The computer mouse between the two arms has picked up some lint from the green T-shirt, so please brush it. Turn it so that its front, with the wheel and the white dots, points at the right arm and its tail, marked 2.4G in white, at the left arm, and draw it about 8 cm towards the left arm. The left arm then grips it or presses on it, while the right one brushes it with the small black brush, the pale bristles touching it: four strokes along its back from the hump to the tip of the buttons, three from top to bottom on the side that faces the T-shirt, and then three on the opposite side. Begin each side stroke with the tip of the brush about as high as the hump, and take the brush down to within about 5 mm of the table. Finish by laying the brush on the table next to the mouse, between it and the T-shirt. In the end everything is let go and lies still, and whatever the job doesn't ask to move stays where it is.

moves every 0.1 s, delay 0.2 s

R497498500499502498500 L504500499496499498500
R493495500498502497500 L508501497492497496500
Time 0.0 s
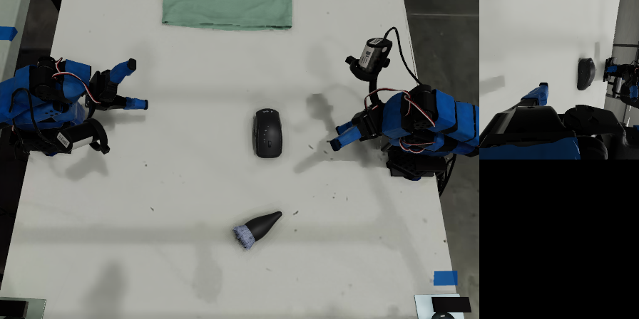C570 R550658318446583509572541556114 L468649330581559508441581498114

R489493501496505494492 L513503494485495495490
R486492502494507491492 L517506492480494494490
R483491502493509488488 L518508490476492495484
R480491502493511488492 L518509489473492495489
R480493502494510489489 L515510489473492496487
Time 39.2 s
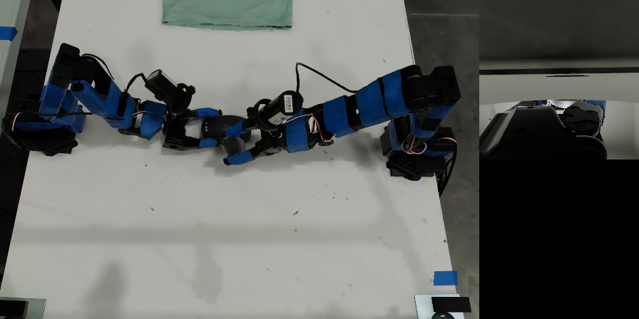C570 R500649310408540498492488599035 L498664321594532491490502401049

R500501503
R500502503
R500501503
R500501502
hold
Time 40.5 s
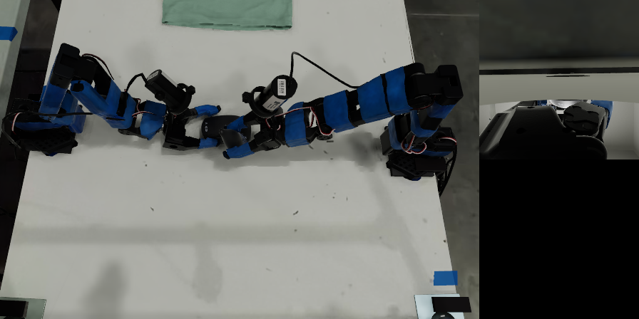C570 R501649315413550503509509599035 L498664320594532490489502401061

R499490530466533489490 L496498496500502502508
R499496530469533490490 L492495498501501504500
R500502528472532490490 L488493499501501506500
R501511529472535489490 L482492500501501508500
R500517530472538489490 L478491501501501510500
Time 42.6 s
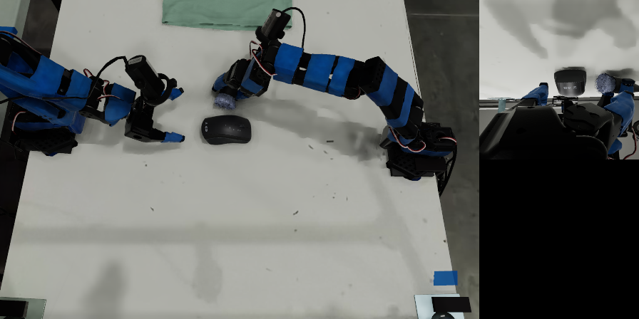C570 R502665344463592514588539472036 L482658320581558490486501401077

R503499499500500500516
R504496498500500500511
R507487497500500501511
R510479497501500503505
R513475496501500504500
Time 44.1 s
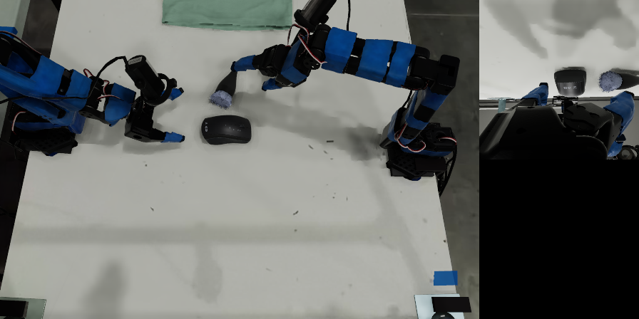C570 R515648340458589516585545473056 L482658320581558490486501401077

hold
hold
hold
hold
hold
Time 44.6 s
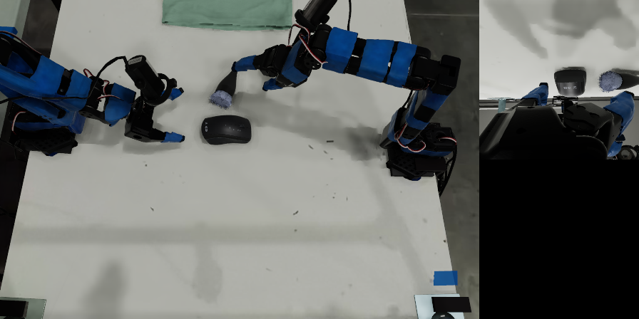C570 R515648340458589516585545473056 L482658320581558490486501401077

hold
hold
hold
hold
hold
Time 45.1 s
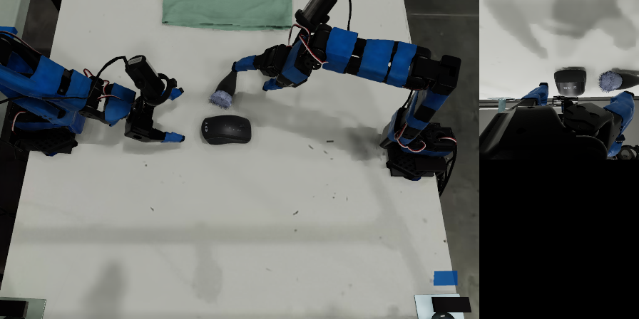C570 R515648340458589516585545473056 L482658320581558490486501401077

hold
hold
hold
hold
hold
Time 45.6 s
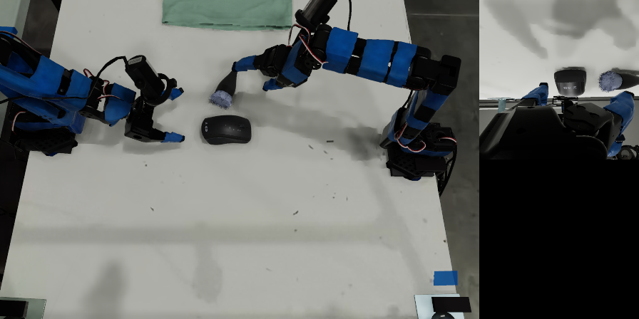C570 R515648340458589516585545473056 L482658320581558490486501401077

done
